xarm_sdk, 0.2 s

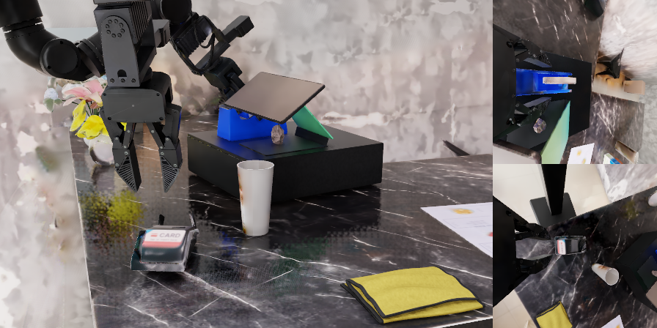R 264 -172 167, 11 29 -95, 95 -32 1, 39. L 540 387 152, 60 19 -78, 30 -95 0, 79. Camera 225 -1017 416, 20 94 -26, 98 -21 -1
right.set_servo_cartesian([264.4, -171.8, 166.9, 179.5, -18.0, 71.8])
right.set_gripper_position(320)
left.set_servo_cartesian([540.5, 386.6, 151.7, 180.0, -38.9, 17.6])
left.set_gripper_position(650)

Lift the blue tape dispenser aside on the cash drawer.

right.set_servo_cartesian([264.6, -172.0, 167.0, 179.5, -17.9, 71.8])
right.set_gripper_position(330)
left.set_servo_cartesian([540.9, 387.2, 139.7, 180.2, -39.0, 17.4])
left.set_gripper_position(643)
